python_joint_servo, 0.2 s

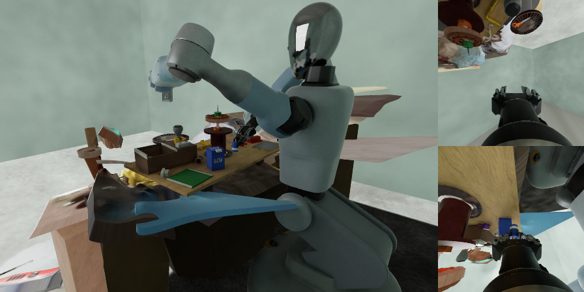R joints -92 -54 49 128 -77 -12 23, 336 31 723, 9 82 -57, -98 17 9, 30. L joints 92 37 -65 -96 66 11 -26, 625 108 1025, 62 -78 0, 78 62 9, 55. Camera -327 901 1052, 63 -72 -29, -75 -66 -1
right.servo_j([-1.614, -0.950, 0.858, 2.240, -1.341, -0.216, 0.397])
right.gripper.move(0.030)
left.servo_j([1.612, 0.642, -1.130, -1.678, 1.148, 0.194, -0.450])
left.gripper.move(0.055)

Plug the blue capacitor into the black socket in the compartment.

right.servo_j([-1.623, -0.808, 0.810, 2.190, -1.332, -0.262, 0.519])
right.gripper.move(0.000)
